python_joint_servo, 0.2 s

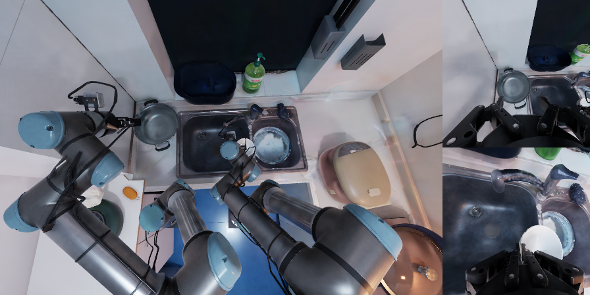R joints -47 -72 -149 -45 71 -142, 358 -178 75, 28 -18 -94, 6 -98 21, 7. L joints -45 -53 -112 -85 70 -138, 373 271 416, 48 0 -88, 0 -100 0, 88. Camera 106 -89 990, 27 0 -96, 1 -100 0
right.servo_j([-0.816, -1.263, -2.596, -0.777, 1.244, -2.487])
right.gripper.move(0.007)
left.servo_j([-0.784, -0.917, -1.948, -1.482, 1.222, -2.413])
left.gripper.move(0.088)

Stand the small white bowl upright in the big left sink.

right.servo_j([-0.805, -1.367, -2.594, -0.679, 1.243, -2.476])
right.gripper.move(0.000)
